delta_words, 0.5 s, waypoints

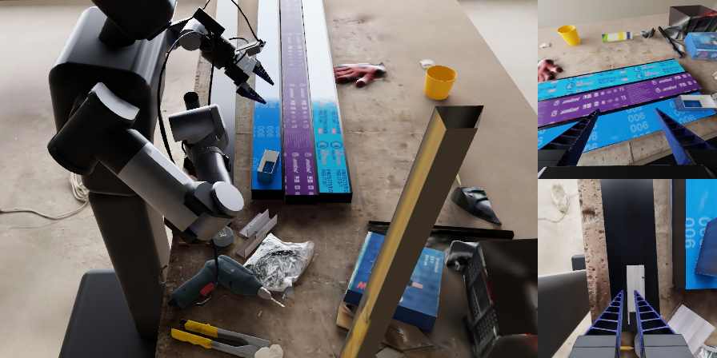R -161 978 1001, 1 94 34, 100 0 -2, 21. L -3 869 1296, 79 58 -19, -23 -1 -97, 103. Camera 1044, 0 69 72, 100 0 0

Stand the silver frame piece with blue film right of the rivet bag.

R right 12 up 51 away 5 cw 1 open 41
